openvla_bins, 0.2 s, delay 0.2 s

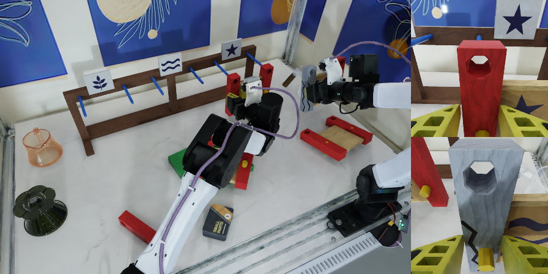R 346 -152 934, -40 -19 90, 89 -30 33, 32. L 99 -139 936, -44 -63 63, 90 -31 32, 33. Camera 693, 0 -71 -70

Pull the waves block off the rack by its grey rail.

128 128 128 128 128 128 0 128 128 128 128 128 128 0
